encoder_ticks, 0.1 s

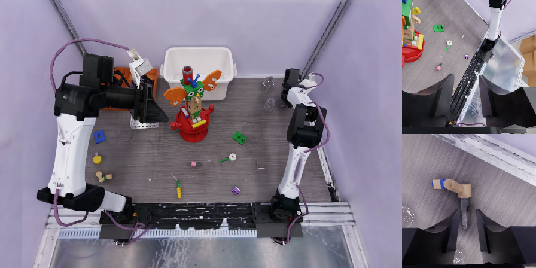R joints -11 133 105 -27 30 46, 541 -460 43, 41 -57 -71, -88 -46 -14, 29. L joints -15 82 117 -81 53 5, 208 115 422, 22 -88 -43, -75 -43 50, 42. Camera -171 7 968, 49 -1 -87, -1 -100 0
1926,3560,3238,1745,2384,2567,29,1875,2981,3383,1131,2649,2103,42

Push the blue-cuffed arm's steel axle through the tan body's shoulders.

1921,3577,3238,1775,2358,2550,29,1875,2981,3383,1131,2649,2103,42
